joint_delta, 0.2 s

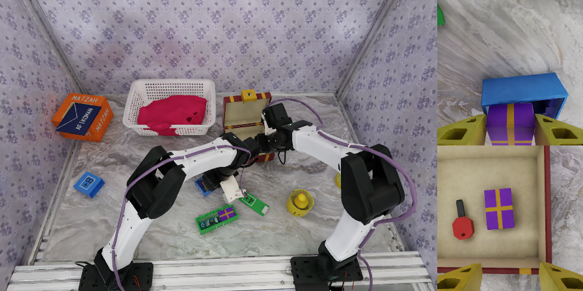R joints 20 101 68 -30 4 12, 399 -171 92, 46 8 -89, 12 -99 -3, 42. L joints -53 128 101 -70 -15 93, 284 19 47, 14 26 -96, -58 80 14, 33. Camera -122 35 848, 57 -4 -82, -4 -100 2

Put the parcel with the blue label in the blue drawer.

R500500500500500500499 L502500499503501500489
